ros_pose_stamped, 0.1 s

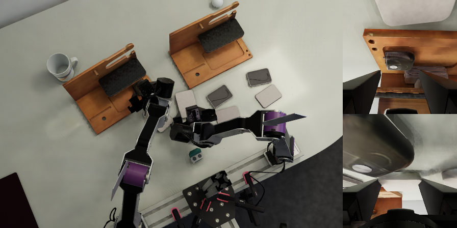R 287 -73 13, 70 -14 -70, 20 98 0, 66. L 424 46 55, 70 8 -71, -15 99 -3, 60. Camera -22 148 1407, 23 -11 -97, -44 -90 0
right_pose: {position: {x: 0.2868, y: -0.0734, z: 0.0128}, orientation: {x: 0.092, y: 0.918, z: -0.038, w: 0.383}}
right_gripper: {position: 0.0658}
left_pose: {position: {x: 0.4239, y: 0.0461, z: 0.0549}, orientation: {x: -0.072, y: 0.922, z: 0.016, w: 0.380}}
left_gripper: {position: 0.0597}

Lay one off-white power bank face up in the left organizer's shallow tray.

right_pose: {position: {x: 0.2889, y: -0.0671, z: 0.0417}, orientation: {x: 0.108, y: 0.921, z: -0.006, w: 0.375}}
right_gripper: {position: 0.0247}
left_pose: {position: {x: 0.4154, y: 0.0440, z: 0.0822}, orientation: {x: -0.115, y: 0.924, z: -0.080, w: 0.356}}
left_gripper: {position: 0.0813}
